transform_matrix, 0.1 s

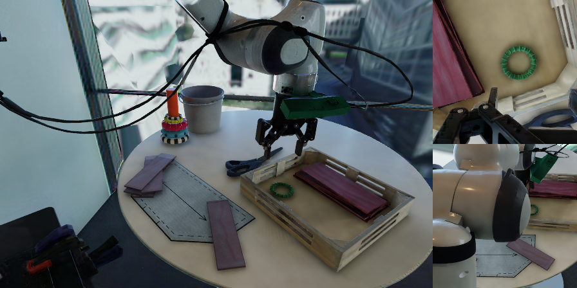R 696 -77 112, -2 1 -100, -90 44 2, 80. Camera 202 -431 463, 54 69 -47, 78 -62 -1
matrix: -0.435 -0.900 -0.022 0.696 -0.900 0.435 0.006 -0.077 0.004 0.023 -1.000 0.112; gripper: 0.080

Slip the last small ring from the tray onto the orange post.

matrix: -0.420 -0.908 -0.003 0.702 -0.908 0.420 0.002 -0.079 0.000 0.004 -1.000 0.112; gripper: 0.079
